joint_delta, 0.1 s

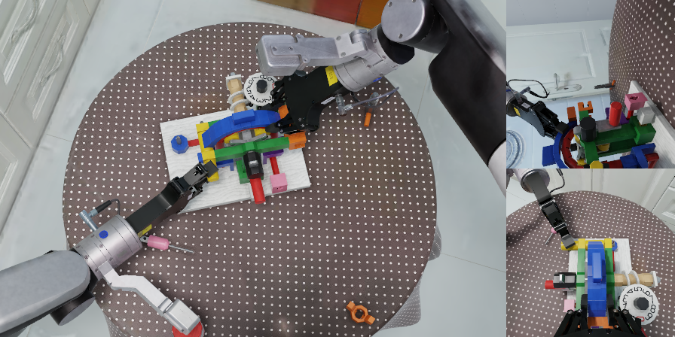R joints 88 21 -106 -48 54 -2 71, 506 -12 169, -18 65 -74, 96 27 0, 22. L joints -35 58 81 -102 41 10 22, 433 79 122, 70 -71 -13, -3 15 -99, 16. Camera 123 -6 1075, 32 2 -95, 6 -100 0

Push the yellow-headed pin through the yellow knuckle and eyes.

R490494475530546458507478 L500500500500500500500484
